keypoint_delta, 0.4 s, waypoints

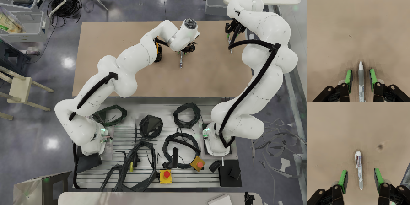R 534 1103 848, 0 98 -18, 100 0 1, 48. L 186 1133 736, 1 99 14, 99 1 -11, 32. Camera 1150, -1 95 31, 100 1 0

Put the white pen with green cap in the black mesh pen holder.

R500500500 L500505500470499504533500497
